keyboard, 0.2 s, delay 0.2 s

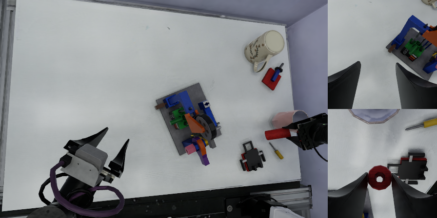R 575 546 0, 29 95 12, 32 2 -95, 35. L -6 453 -10, 48 20 86, 88 -19 -44, 53. Camera 700, 23 97 12, 97 -23 0

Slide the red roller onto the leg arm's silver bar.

R> a18 f6 w15 k2 q1 j6 x35
